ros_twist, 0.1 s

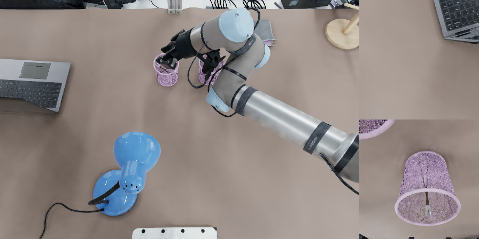R 658 34 139, 24 64 -73, -93 36 0, 42. L 415 809 227, 0 9 -100, -33 -94 -8, 87. Camera 188 -15 796, 34 -1 -94, -1 -100 1

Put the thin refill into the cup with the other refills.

right_twist: {linear: {x: -0.001, y: -0.001, z: 0.054}, angular: {x: 0.00, y: 0.00, z: 0.00}}
right_gripper: {position: 0.073}
left_twist: {linear: {x: 0.000, y: 0.000, z: 0.000}, angular: {x: 0.00, y: 0.00, z: 0.00}}
left_gripper: {position: 0.088}
